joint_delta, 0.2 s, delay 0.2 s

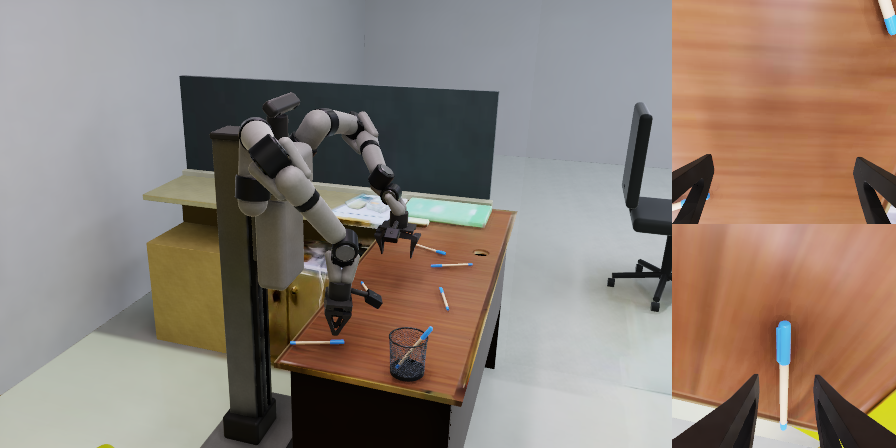R joints -91 53 -121 -103 111 40 15, 288 -260 49, -10 -3 -100, 35 -94 -1, 35. L joints -54 73 -75 -141 -7 57 -58, 341 186 89, -3 1 -100, -100 -1 3, 89. Torso joints 560. Base. Camera 748 -1625 857, -30 89 -34, 95 32 0

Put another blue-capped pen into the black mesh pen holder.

R515492500509498489500501
